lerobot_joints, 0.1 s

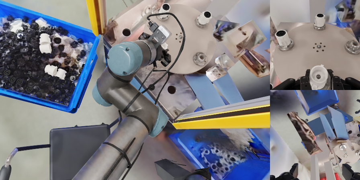R joints -140 -81 -72 -100 113 -47, 263 -704 537, 48 3 -88, -2 100 3, 88. L joints 35 -53 79 -158 -95 -174, 592 -297 176, 31 -60 -74, -88 -47 0, 38. Camera 342 -55 821, 17 -16 -97, -24 -96 11
{"right_j1.pos": -140.1, "right_j2.pos": -80.7, "right_j3.pos": -71.7, "right_j4.pos": -99.8, "right_j5.pos": 112.6, "right_j6.pos": -46.9, "right_grip.pos": 100, "left_j1.pos": 35.5, "left_j2.pos": -52.7, "left_j3.pos": 78.7, "left_j4.pos": -158.2, "left_j5.pos": -95.1, "left_j6.pos": -174.4, "left_grip.pos": 43}

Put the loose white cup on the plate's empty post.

{"right_j1.pos": -140.1, "right_j2.pos": -80.7, "right_j3.pos": -71.7, "right_j4.pos": -99.8, "right_j5.pos": 112.6, "right_j6.pos": -46.9, "right_grip.pos": 100, "left_j1.pos": 35.2, "left_j2.pos": -52.6, "left_j3.pos": 79.3, "left_j4.pos": -158.3, "left_j5.pos": -94.9, "left_j6.pos": -174.5, "left_grip.pos": 0}
